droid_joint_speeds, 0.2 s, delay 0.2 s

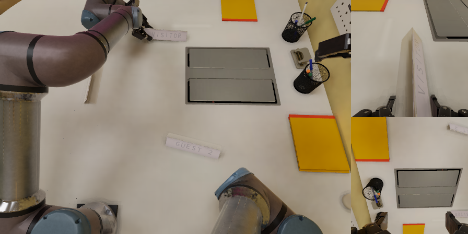R joints 46 -126 111 -94 -70 -40, 374 -332 412, 46 3 -89, 0 100 4, 88. L joints 84 -30 56 -121 -130 -97, 829 152 20, 0 -64 -77, -100 0 0, 55. Camera 76 2 765, 39 2 -92, 2 -100 -1

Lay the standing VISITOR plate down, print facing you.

[0.00, 0.00, 0.00, 0.00, 0.00, 0.00, 0.00, 0.01, -0.02, -0.03, 0.06, 0.00, 0.01, 0.17]
